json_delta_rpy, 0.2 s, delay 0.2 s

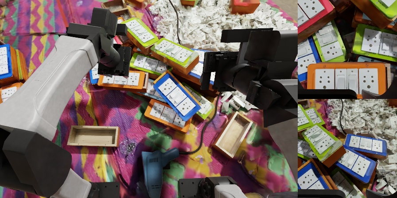R 332 -208 219, 72 0 -69, 1 -100 1, 72. L 406 107 133, 39 -11 -92, -15 -99 5, 58. Camera 114 7 613, 37 -2 -93, -3 -100 1

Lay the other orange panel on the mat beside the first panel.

{"left": {"position": {"x": -0.3, "y": 0.0, "z": -3.1}, "rotation": {"roll": 0.2, "pitch": 0.4, "yaw": 0.1}, "grip": 0.79}}
